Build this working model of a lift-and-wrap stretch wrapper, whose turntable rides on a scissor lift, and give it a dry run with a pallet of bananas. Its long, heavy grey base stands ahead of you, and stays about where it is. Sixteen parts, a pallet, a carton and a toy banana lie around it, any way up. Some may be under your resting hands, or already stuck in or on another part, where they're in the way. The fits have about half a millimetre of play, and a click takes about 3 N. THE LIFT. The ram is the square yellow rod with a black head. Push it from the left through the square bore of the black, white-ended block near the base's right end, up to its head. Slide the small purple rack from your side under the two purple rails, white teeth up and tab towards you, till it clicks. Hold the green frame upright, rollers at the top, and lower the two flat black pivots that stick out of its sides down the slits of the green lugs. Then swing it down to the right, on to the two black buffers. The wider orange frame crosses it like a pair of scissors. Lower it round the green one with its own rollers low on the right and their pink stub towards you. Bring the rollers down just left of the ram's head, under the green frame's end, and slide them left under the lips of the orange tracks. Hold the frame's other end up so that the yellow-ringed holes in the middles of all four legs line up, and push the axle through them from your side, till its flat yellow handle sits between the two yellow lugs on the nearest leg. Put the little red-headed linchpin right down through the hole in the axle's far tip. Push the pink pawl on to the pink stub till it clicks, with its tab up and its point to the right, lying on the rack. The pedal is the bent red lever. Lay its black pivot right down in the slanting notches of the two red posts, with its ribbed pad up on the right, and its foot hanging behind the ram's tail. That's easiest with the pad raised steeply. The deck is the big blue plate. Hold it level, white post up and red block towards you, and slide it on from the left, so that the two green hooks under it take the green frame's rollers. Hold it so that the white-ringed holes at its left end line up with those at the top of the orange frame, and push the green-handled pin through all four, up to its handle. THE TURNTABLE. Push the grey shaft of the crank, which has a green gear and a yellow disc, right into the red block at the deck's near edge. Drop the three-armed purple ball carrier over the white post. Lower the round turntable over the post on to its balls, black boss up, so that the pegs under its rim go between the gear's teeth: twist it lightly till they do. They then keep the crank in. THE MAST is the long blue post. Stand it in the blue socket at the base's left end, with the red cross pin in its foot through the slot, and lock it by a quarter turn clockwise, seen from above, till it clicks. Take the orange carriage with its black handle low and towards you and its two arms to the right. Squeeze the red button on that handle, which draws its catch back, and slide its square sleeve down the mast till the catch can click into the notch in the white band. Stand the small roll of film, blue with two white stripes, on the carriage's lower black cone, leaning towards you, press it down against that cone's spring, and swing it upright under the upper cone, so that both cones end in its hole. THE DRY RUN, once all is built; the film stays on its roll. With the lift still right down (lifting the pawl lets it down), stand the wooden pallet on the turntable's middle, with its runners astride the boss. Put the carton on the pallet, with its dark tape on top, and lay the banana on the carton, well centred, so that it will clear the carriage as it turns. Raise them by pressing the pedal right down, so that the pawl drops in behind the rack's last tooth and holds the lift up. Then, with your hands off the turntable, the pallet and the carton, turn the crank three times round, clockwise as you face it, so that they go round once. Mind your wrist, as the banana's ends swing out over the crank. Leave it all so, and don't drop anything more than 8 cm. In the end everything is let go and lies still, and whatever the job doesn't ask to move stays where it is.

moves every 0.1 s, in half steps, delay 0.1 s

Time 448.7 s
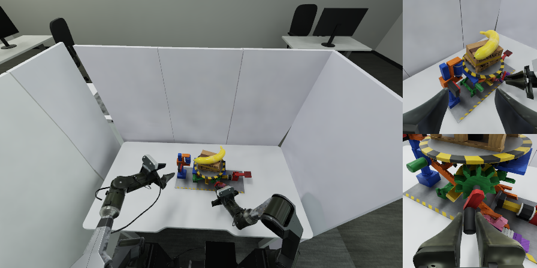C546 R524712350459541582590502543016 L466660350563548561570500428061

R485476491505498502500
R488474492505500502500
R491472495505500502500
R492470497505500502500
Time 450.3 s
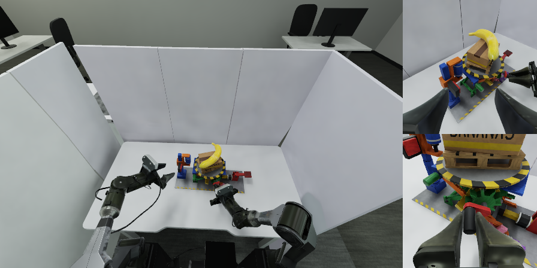C546 R522703349459541581590501544016 L466660350563548561570500428061

R522480510
R522484510
R524486509
R526488510
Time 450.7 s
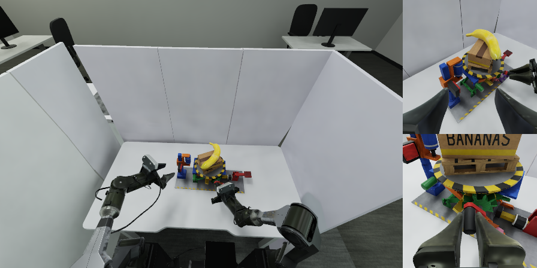C546 R524701350459541581590501545016 L466660350563548561570500428061

R526490510
R529492511503506501500
R530494513503506501500
R533496514501508502500
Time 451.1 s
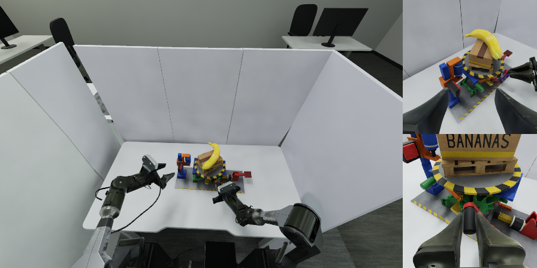C546 R525701350458542580588500547016 L466660350563548561570500428061

R535498515501508502500
R538500516501510502500
R540504517501510502500
R542508516501510502500
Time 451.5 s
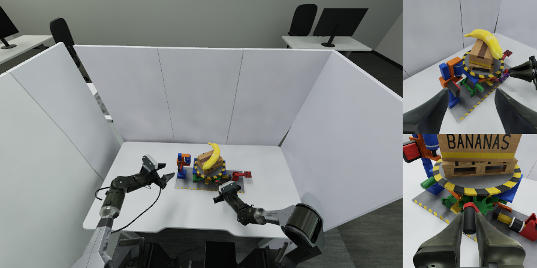C546 R525700350456541580587500548016 L466660350563548561570500428061

R545510517501512502500
R500500500500500500500
hold
R505502502
